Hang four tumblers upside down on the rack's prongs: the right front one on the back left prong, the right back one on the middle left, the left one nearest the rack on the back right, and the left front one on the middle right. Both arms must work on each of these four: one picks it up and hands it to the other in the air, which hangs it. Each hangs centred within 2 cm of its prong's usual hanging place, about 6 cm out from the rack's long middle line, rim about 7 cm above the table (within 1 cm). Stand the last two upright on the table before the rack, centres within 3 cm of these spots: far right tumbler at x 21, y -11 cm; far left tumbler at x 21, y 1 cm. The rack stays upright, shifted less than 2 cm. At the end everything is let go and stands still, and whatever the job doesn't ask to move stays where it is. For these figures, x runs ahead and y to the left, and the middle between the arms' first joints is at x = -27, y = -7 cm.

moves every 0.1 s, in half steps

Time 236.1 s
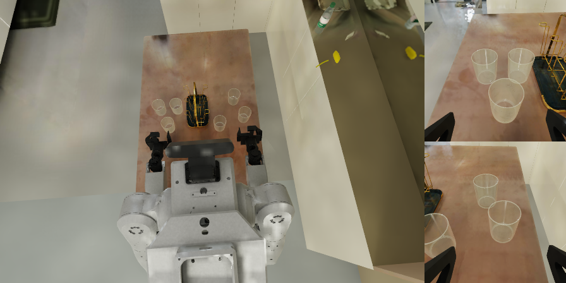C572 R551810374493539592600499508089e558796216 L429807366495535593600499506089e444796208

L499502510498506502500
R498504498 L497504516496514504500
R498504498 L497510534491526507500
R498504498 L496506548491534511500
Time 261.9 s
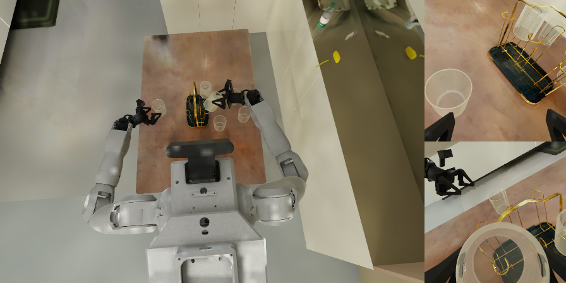C572 R503789410408536519530531590070e598787303 L417812401559553561580474445089e376781259

R465514561523488444490e507436609 L435548535496498550500
R461514565525488440490e495432614 L439544533494498546500
R461512567525488442490e485434609 L463546541495500534500
R459508567524488446490e475436606 L482550549498500526500
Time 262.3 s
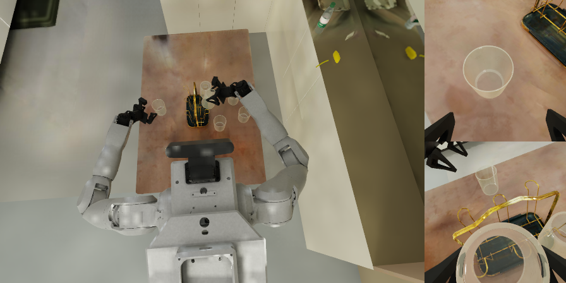C572 R496793416421559516529513595070e597778318 L407824407541570559584496446089e372777267

R465502559522492456490e475444588 L500540546501498514500
R472498550517494465490e478454570 L515528535
R483488535512498481490e485472541 L513512519
R496486522506502494490 L501504508
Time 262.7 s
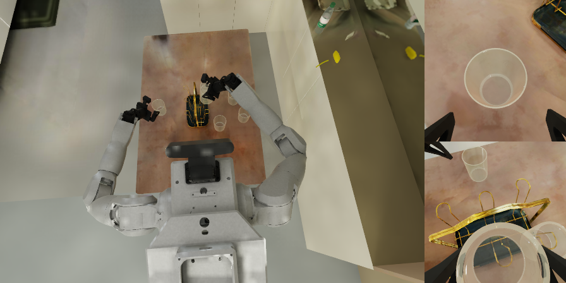C572 R490793422431571517525500597070e594772329 L410829412538571559584499446089e376779273

R507496513
R509506507 L496500502
R509506507
R507506509
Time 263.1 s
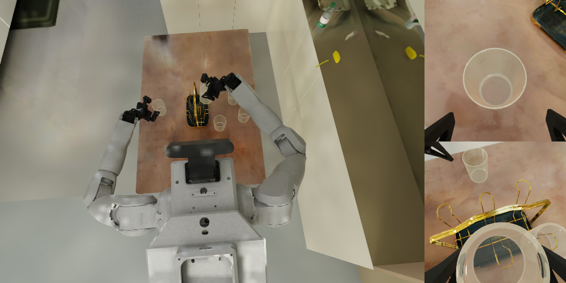C572 R490793422431571517525501597070e594772329 L410829412538571559584499446089e376779273

R505502508
R504498506
R502496504
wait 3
R498506502 L502502504
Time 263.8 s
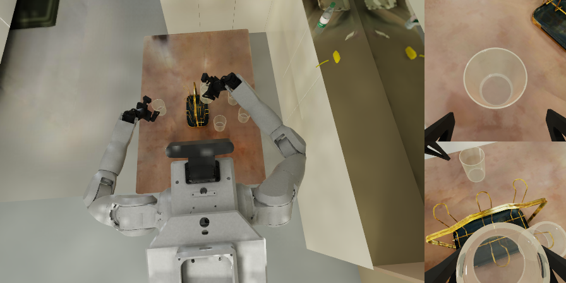C572 R491793423432571519526500596070e594772329 L410829412538571559584500446089e376779273

R496512502 L503502508
R492526501 L507504517
R490538501 L510506521
R490554497 L516514525
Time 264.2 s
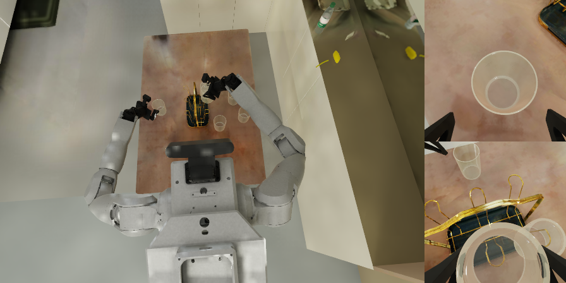C572 R491797425433571520527499596070e593773328 L409830416537572560585501447089e377780276

R491562493 L520518528
R493570491 L522526528
R494576494 L526528530
R493574493 L526530528
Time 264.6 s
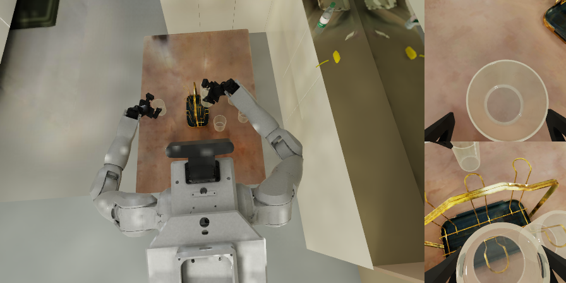C572 R491810425433571520527499596070e591776326 L412836421537572560585501447089e381782281

R493570491 L524526526
R493552493 L518520522
R492544495 L515516517
R494534496 L513512513
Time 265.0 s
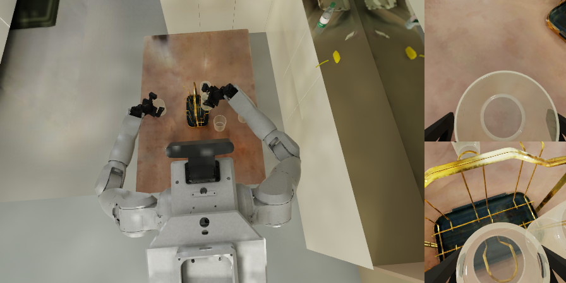C572 R490820424433571519527499596070e589778325 L414840425537571560585500447089e385783285

R494526496 L511510509
R494514494500498502517 L510506505500500498475
R494506496500498502517 L506502502500500498475
R496504496500500500514 L504502500500500500486
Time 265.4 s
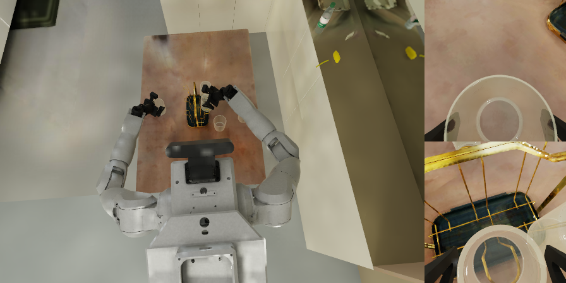C572 R490821425432571520527499596085e588779324 L415841426537571560585500447079e386783286

R498508494 L504502498498500500487
R496508494 L502500500498500500486
R498508494
R498508494
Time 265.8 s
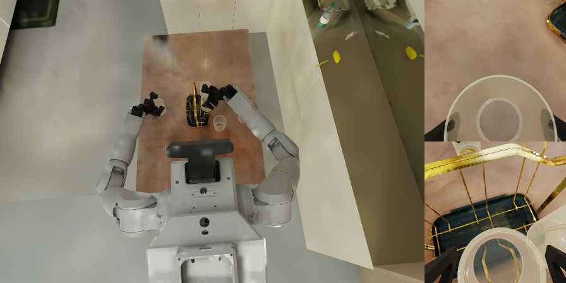C572 R489821425432570520527498596086e588779324 L415841426537571559585500447079e386783286

R511494493 L504482494
R525478492 L503466488
R545454486 L512444471
R569442485 L511426463
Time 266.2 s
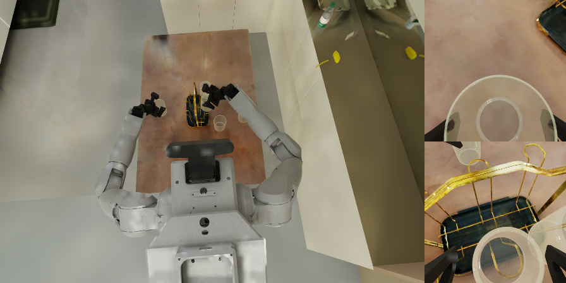C572 R492814422431570519526499597086e592778322 L418835421537573558585499447079e385783282

R578460472500508498500 L531440442
R572482456498516498500 L554466426
R563518417496526500500 L586492405
R563544389496534500500 L607514388
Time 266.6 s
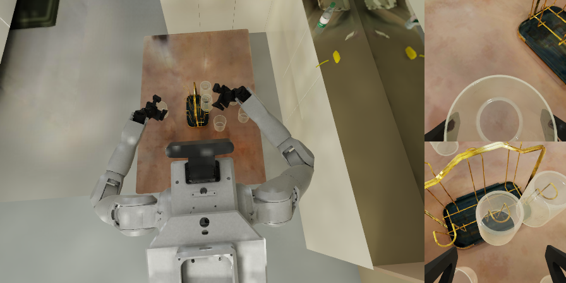C572 R507809416435570529538497592086e604778312 L426826409535572561585503448079e382785271

R569554365496542500500e560546332 L618520385498504496490
R583554346496550500500e560546300 L619516393
R593554341496554500500e555540286 L614518403
R602556332496560498500e551534267 L615514413e535524443
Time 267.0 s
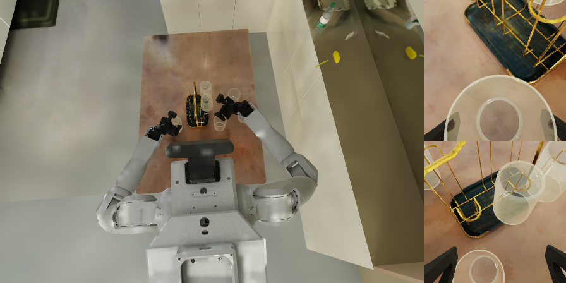C572 R511813404438569538551499586086e609784296 L448832388536572559585501447079e388791256

R593570347496558498500e536532282 L608520424e532520454
R578582358496556498500e518532299 L598520432
R555584386496546498500e505528340 L568514455
R535586417494538498500e495526381 L548506472
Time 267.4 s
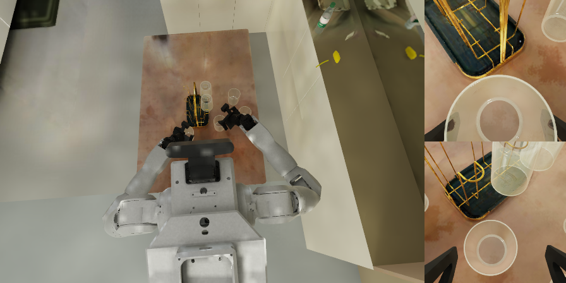C572 R519820394447569549566498575086e611787280 L466837376537573558584500446079e394794248

R523568438494526498500e493518415 L525498490
R507544458496512500500e494510451 L508492499
R498514480 L500492504
R498494502 L500492504
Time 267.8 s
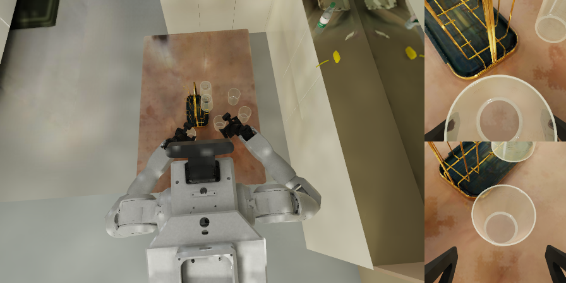C572 R521829386451571551572500569086e610789270 L468838375537572558584499446079e396795247

R501490508 L500492504
R500496502 L500492504
L500492504
L500494502
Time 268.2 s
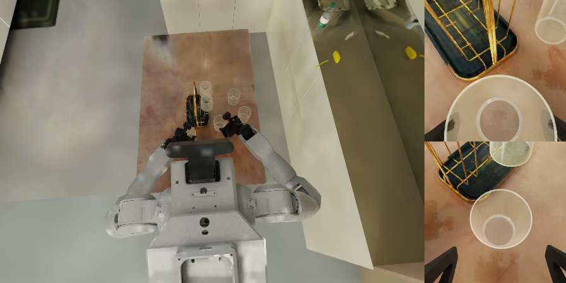C572 R520828386451571551572500569086e610789270 L468837375538572558584500446079e396795247

hold
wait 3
R496506506 L500504500
R491512509 L500510500
R484520519 L498518498
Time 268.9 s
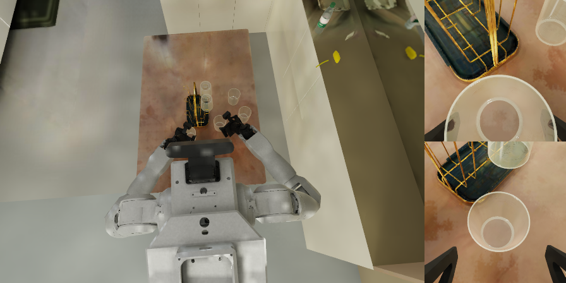C572 R520829388451570552572499569086e610789272 L468837376538571559584500446079e396795247

R480530522 L498524494
R474536528e479508534 L500524494e488494505
R469538534e477508540 L500520494e485492507
R475534536 L496512498
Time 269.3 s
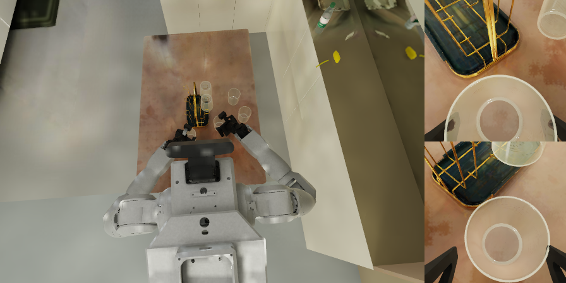C572 R515837392451571551572500570086e606791277 L467841375537571559584501446079e394794248

R479528536 L496504500
R482522525 L500504498
R485518515 L500504498
R493510507500500498478 L500504498498500500514e489494507
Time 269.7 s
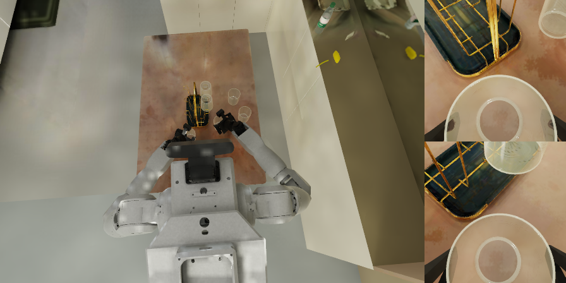C572 R512840396451570552572500569082e602793280 L467841375537571559584501446079e394794248

R500506504500500498478 L500504498498500500512e489494507
R500502502500500498486 L500502500498500500511
R500502502500500500486 L498506498
R502500502500500500486 L502506494
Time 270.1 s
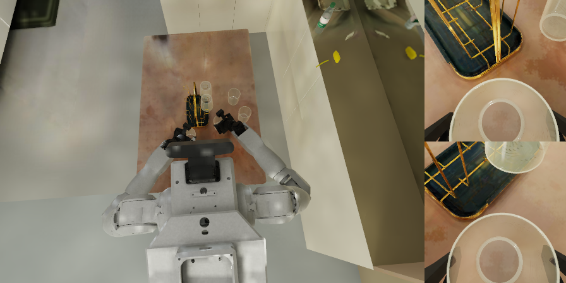C572 R512841397451570551572500569079e601793280 L467840376537571560585500447089e393793249

L500506496
L500504498
R502486496 L493490487
R501470490 L488474477
R504440478500500502490e531484494 L475450458
R502408476501500510490e541480491 L462440445500500500500
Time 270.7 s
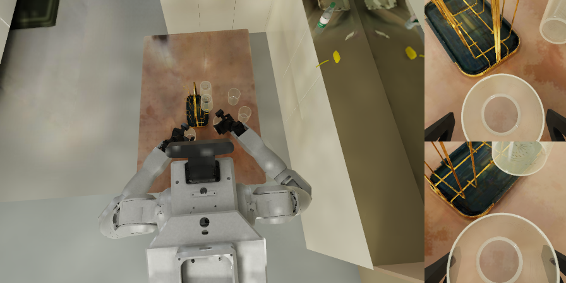C572 R511835393450571550572502569079e603792279 L464832372538570560585500447089e389791246

R513394483500500524490 L474446450501502488500e443458457
R524392496501500534490 L487454465502502480500e450462468
R515400491498498546490 L495456488503502466500
R501406484496498554490 L500450502506500456500
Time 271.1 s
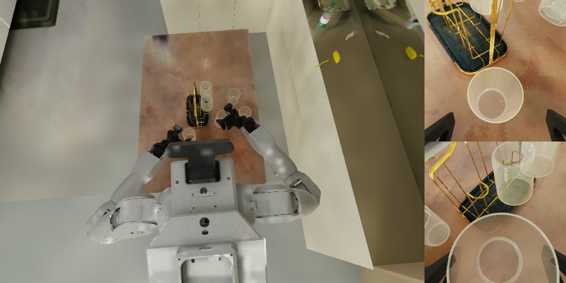C572 R515814393434556550570520569079e610788275 L461821367551561561583486446089e381785239

R489414485495498558490 L511446509506500446500
R475420482495498558490e491510467 L516450503504500444500
R467424481495498558490e474518468 L514450503505500442500
R465422483497498558490 L514446505505500442500
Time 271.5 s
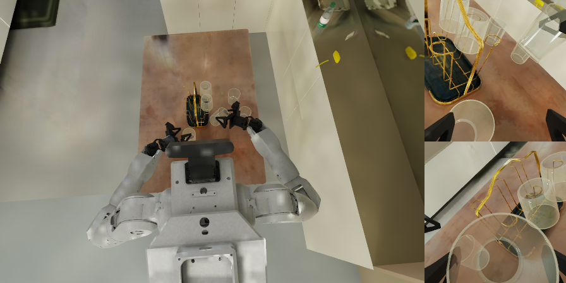C572 R512800390417530548556547568079e608791269 L465809368571533562570457443089e384786235

R461424489497500560490 L511446509505500442500
R455430486497498560490 L511444511507500440500
R451434486497498560490 L511444511507498440500
R451432486497500560490 L511444511505498440500
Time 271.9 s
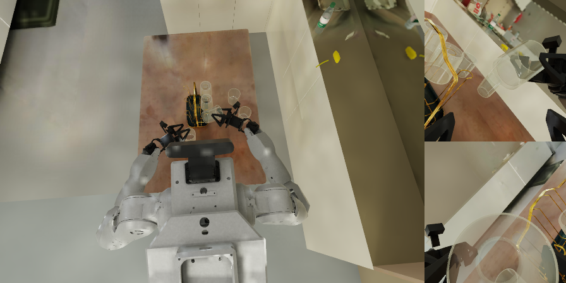C572 R504787388412497547533567567079e596797264 L467796370578498562546434440089e393791233

R449432488495500562490 L513442511505500440500
R447434486495498562490 L511442513507500440500e584540501
R451444488498498554490 L509448515506498448500e584536503
R457450489498500548490e407524481 L509452513504498452500
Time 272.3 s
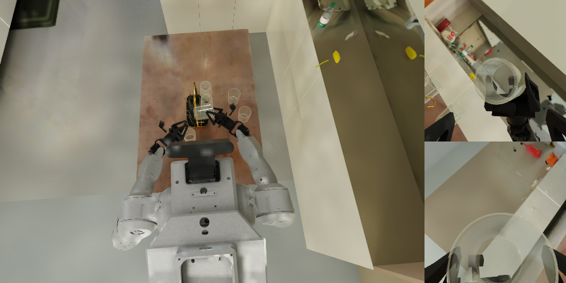C572 R494778386418468547507576564079e580803260 L469786372572467561518424438089e407797232

R469460491499500536490e425518484 L507464509503500464500
R478466494500500528490 L506474506502500474500
R492478495501500516490 L502488506501498488500
R504484498501500508490 L500494504
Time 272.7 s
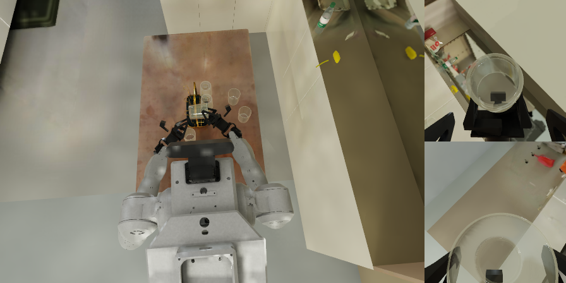C572 R489774385423457548496577563079e570805258 L470781372566456561506423437089e414800232

R506488498
R506488498
R504488498
R504488498
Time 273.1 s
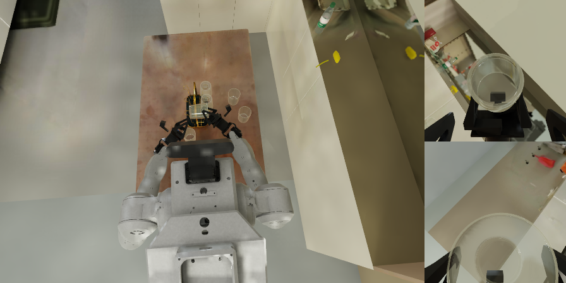C572 R489774385424456547495577563079e570805258 L470781372566455561506423437089e414800232

R504490498
R502492498
R502494498
hold
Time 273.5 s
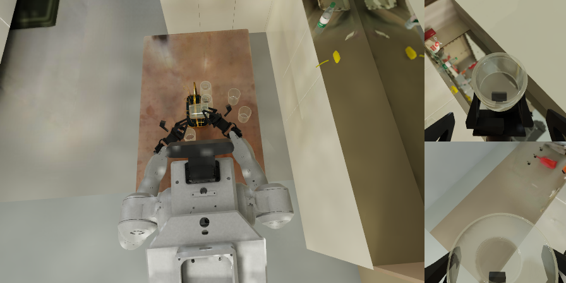C572 R490772385424455547494577564079e570805258 L470781372566455561506423437089e414800233

hold
hold
L507494509
L515488517
L526478526
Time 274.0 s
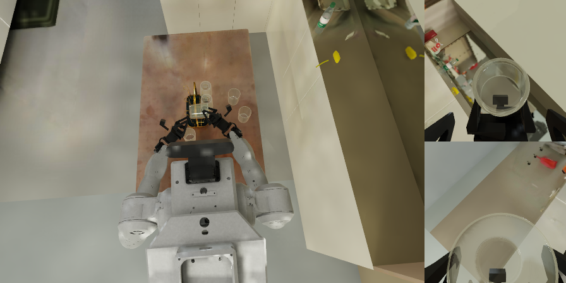C572 R490772385424455547494577564079e570805258 L471780375565456561507423437089e415801235

L534472531
L537470533
L535470535
L532474531
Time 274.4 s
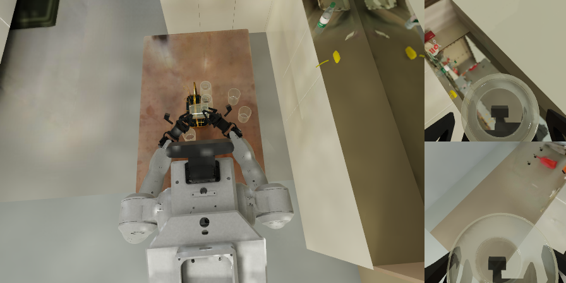C572 R490772385424455547494577564079e570805258 L477774381565455561507423437089e419803241

L526480524
L515490513500500500468
L508498505500500500468
L504504500500502502480
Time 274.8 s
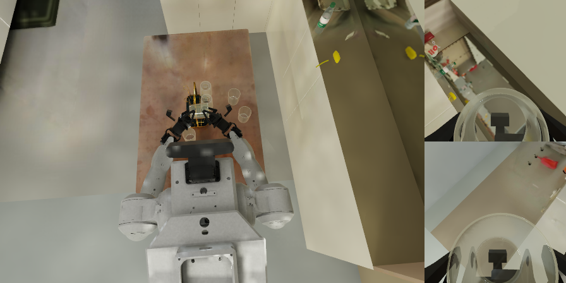C572 R490772385424455547494577564079e570805258 L480772384565455562507423437071e421804245

L502504498500502502487
L502504498500500500487
L504504498500500500487
R498502502500500498514 L502504498
R498502502500500500512 L502502498
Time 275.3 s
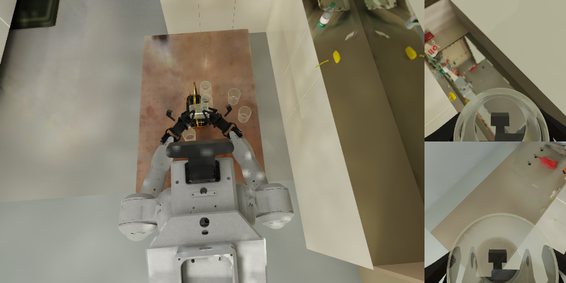C572 R490772385424455547494577564084e570805258 L480773384565455561507423437071e421804245

R498500502500500500511
hold
L498496500
L498496498
L500496498
R518502501
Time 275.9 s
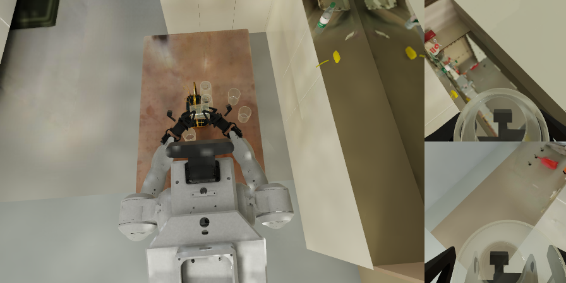C572 R490772385424454547494576564089e571805258 L480774384566456562508423437071e421804244

R534504503
R566506507 L482498499
R587506511500502496500 L466500497
R587524519499502482500 L443502507501502508490
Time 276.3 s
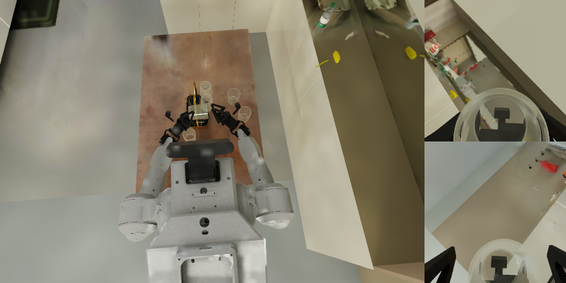C572 R503771387424454547495576565089e577803259 L477774383566456561507422437071e418803245

R574540526500500470500 L434506517503506516490
R567554539502500456500 L437510537508508531490
R568562552502500446500 L441510555511510539490e424476572
R571562560505502442500 L446512568512514549490e418468592
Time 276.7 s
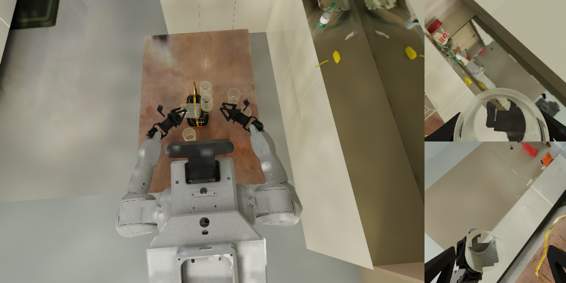C572 R516781394414477546517573566089e592799265 L466778390578470555519427434071e405799253

R573562562505502440500e574464556 L444508574512512549490
R543540538503502464500e539480533 L460500553509508533490
R541538537503502464500 L464500551509508533490
R518528522502500478500 L479500534506508523490
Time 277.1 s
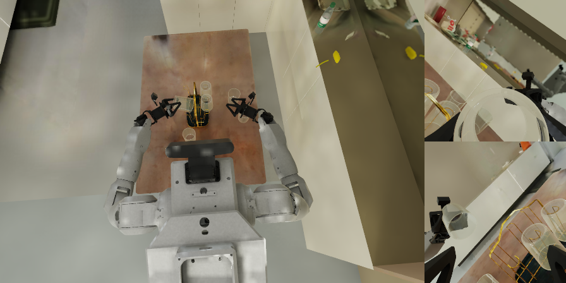C572 R524789402412500547536563568089e602793273 L459780400587487547530438428071e393793267

R532544531501500464500 L479516542506508531490
R532528529500502474500 L473502538506506523490
R543536540503502462500 L470498552510506531490
R528526526502502476500 L475492542508506523490
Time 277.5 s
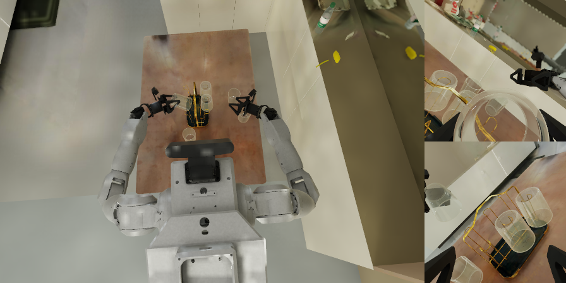C572 R531796408414518547549553569089e608789278 L455784407591503542537446424071e387787276

R533538535503500464500 L476502550508506531490
R524528524502502476500 L481498541506506523490
R533546535501502464500 L484502551508508531490
R530524528502502476500 L485494543508508523490
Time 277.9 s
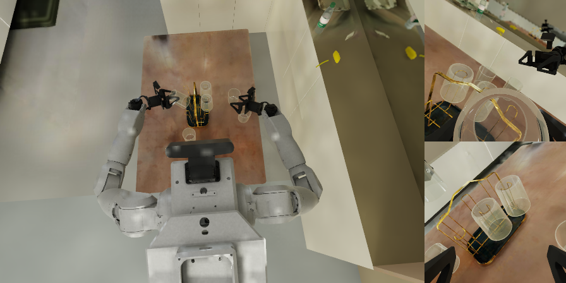C572 R534803413419534548558543569089e612786284 L454787413591519537541456420071e384781287

R537536539503502462500 L482496555510506531490
R530522528502502474500 L482492545508506525490
R531534535503500464500 L488496553510506529490
R526520528502502476500 L494492546508506523490
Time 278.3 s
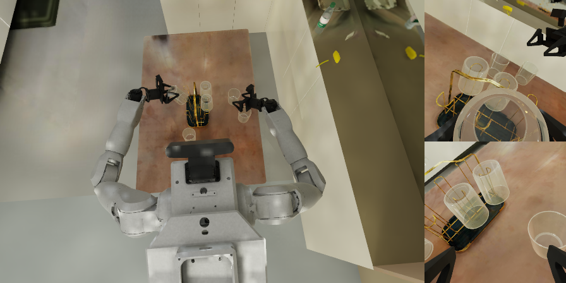C572 R539809419427549548565528570089e614782290 L452789421588535533544467416071e382775297

R535540537503502464500 L496496556510506529490
R528522528504502476500 L496494544506506523490
R528532532503502468500 L504494556510508529490
R522516526502504480500 L508490547508506523490
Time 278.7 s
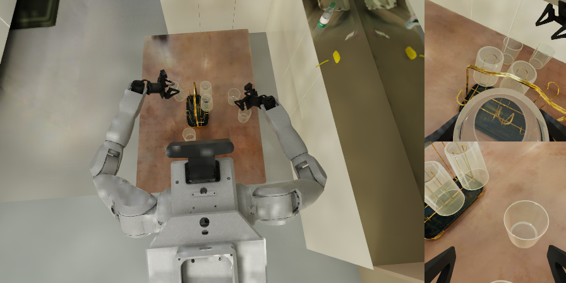C572 R543815424438561550570514570089e615779295 L452792429581550530545479413071e383769307

R524530532502502472500 L515494559510508531490
R520518524503502482500 L516490547506506523490
R507536535502502480500 L521492560510508529490
R500548546502502480500 L531496565509510533490
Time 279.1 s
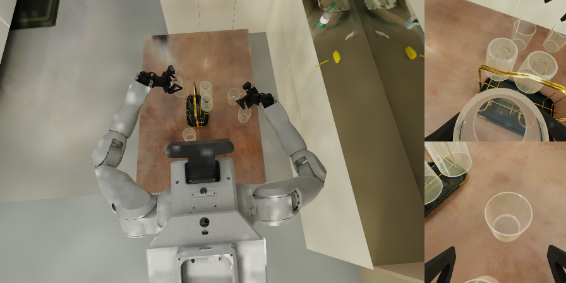C572 R547821429448568551572503569089e614778300 L455796437572565526542491410071e387763317

R491552543501502484500 L533490561510508529490
R475532534 L534482549509506519490e540480549
R484514519 L520482528505502508490
R499508508 L505492514
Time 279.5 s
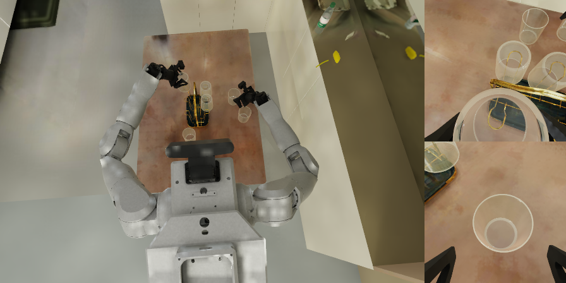C572 R543827434450570551572501569089e608779305 L462794443565572526538499407071e394760326

R504504500 L492496505
R506504498 L490498505
R506504500 L491496507
R506506500 L496496506
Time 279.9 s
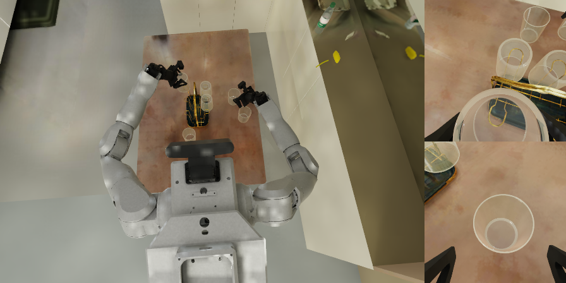C572 R543827434450570551572501569090e608780305 L461795444564572526539499408071e394760326

R504504500 L496496506
L498496504
L500496502
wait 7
R500504502 L506502504
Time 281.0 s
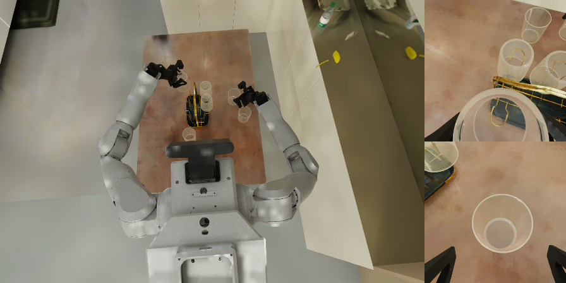C572 R543827435450570552572500569090e608780306 L460794444564572527539499408071e394759326

R498508504 L511502509
R495516508 L513512511500500502490
R493520509 L521524510
R489522515 L520544506
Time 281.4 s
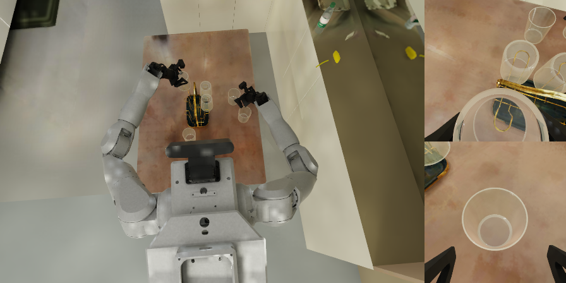C572 R545831436452571552573499568090e607780306 L462796447564572527539500408071e396760327

R478526518 L512560501
R472530522 L504574496
R468532524 L502582494
R468528522 L502582494
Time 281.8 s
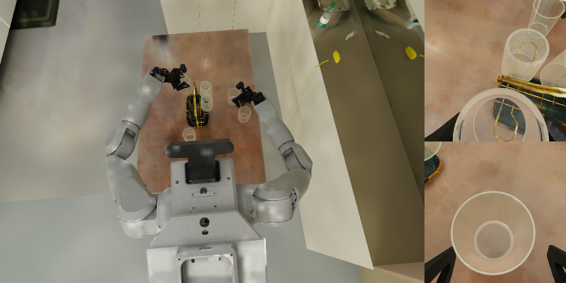C572 R541837440452571552573499568090e602781310 L463808447564572527539500408071e400763327

R472524522 L506578494
R476518518 L508562495
R481516517 L508548497
R483510511 L506536496
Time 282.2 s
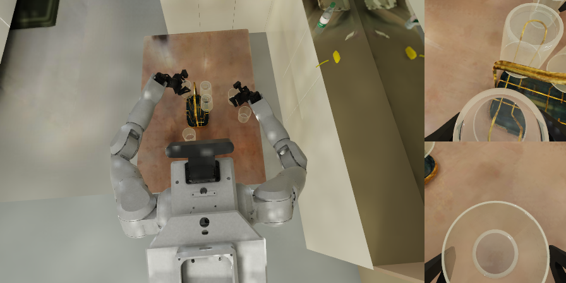C572 R538841444452570552573499568090e597782313 L463819447564572527539500408071e404765327

R485508509 L502530498
R490504503500498500474 L502520496498500502520
R494502502500498500474 L502512496498500502520
R498500502500500500486 L502506496500502500516
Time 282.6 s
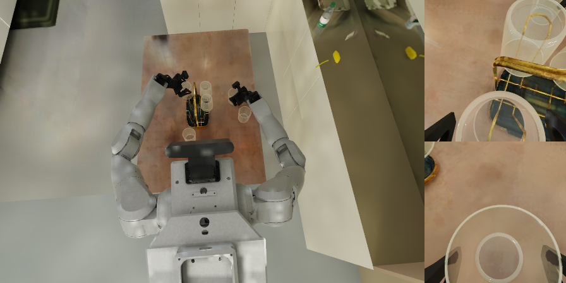C572 R536842444451570552572499569078e595782315 L464821447564572527539500408088e405766327

R498500502500500500487 L500508496
R498500500500500500487 L498510494
R498500500500500500487 L498512494
L498510496
R498486496 L489494493
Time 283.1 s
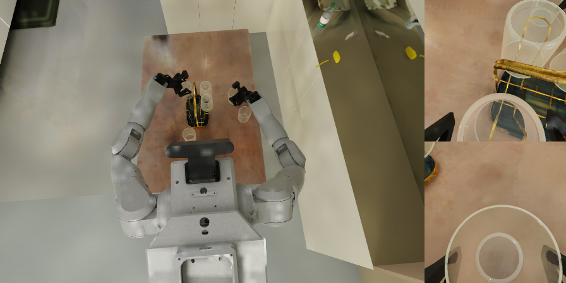C572 R536842444451570552573499569078e596782314 L464820447564572527539500408089e404765327

R499472490 L479480488
R498448480500500502490 L459456481
R496426474502500506490 L436440477
R499410468501500518490 L440444467499494492500
